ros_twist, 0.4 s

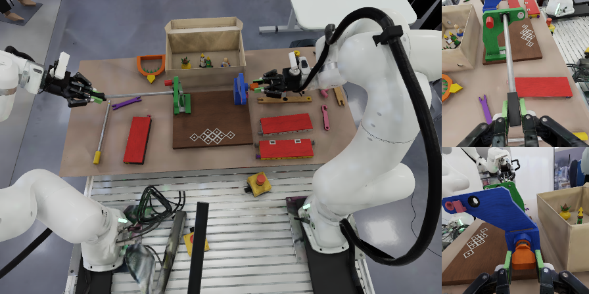R 471 -201 89, 0 99 -12, 100 -1 -8, 38. L 395 382 176, -1 -77 -64, -100 1 0, 17. Camera -193 -21 939, 43 -2 -90, -7 -100 -1

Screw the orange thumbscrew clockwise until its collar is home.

right_twist: {linear: {x: 0.001, y: 0.019, z: -0.002}, angular: {x: 0.00, y: 0.63, z: -0.08}}
right_gripper: {position: 0.000}
left_twist: {linear: {x: 0.000, y: 0.000, z: 0.000}, angular: {x: 0.00, y: 0.00, z: 0.00}}
left_gripper: {position: 0.000}
